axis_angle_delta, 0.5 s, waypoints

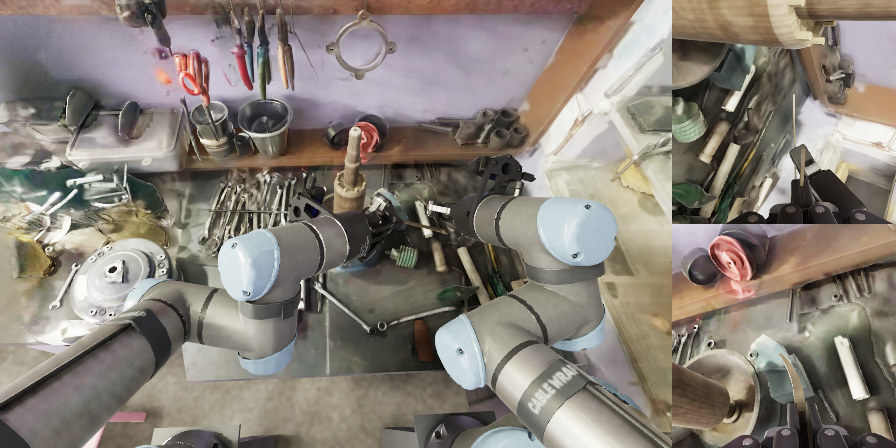R 432 -229 209, 60 21 -78, -7 -95 -31, 9. L 381 -131 259, 48 -72 -50, 43 -31 85, 2. Camera 76 -1 771, 51 -4 -86, -4 -100 2

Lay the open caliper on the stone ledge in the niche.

right position: -0.3 -1.6 -0.3; rotation: -0.43 0.29 -0.86 16.8; gripper: 0.0
left position: 0.0 0.0 0.0; gripper: 0.0
